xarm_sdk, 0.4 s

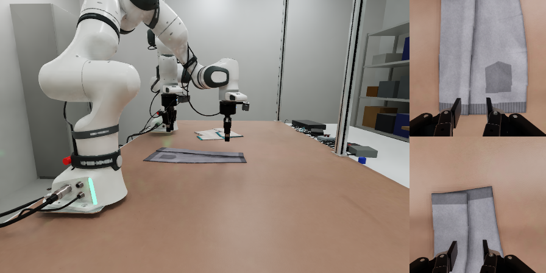R 397 -100 103, 0 0 -100, -10 -100 0, 40. L 114 -35 133, 0 -1 -100, -19 -98 1, 39. Camera 331 -1159 340, -4 98 -21, 100 4 0
right.set_servo_cartesian([396.6, -99.8, 103.0, -179.8, -0.2, -5.6])
right.set_gripper_position(386)
left.set_servo_cartesian([114.3, -34.8, 132.7, 179.7, 0.1, -11.0])
left.set_gripper_position(371)

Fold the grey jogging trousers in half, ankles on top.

right.set_servo_cartesian([418.0, -93.4, 60.7, -179.8, -0.2, -6.1])
right.set_gripper_position(307)
left.set_servo_cartesian([125.7, -26.7, 75.4, 179.2, 0.0, -13.5])
left.set_gripper_position(308)
